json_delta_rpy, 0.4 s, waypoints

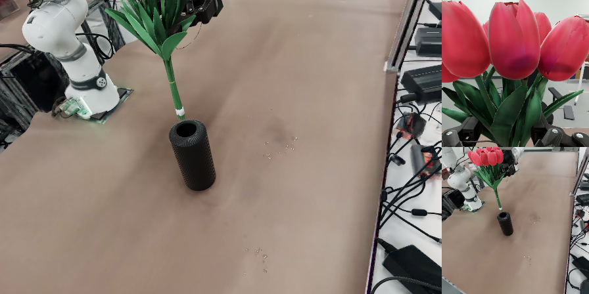R 526 -188 462, -4 -98 -18, -100 3 2, 53. Camera 871 -596 720, -35 57 -75, 90 41 -11

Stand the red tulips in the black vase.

{"arm": {"position": {"x": 0.7, "y": -0.6, "z": -157.3}, "rotation": {"roll": 0.0, "pitch": -1.4, "yaw": 2.5}, "grip": 0.21}}
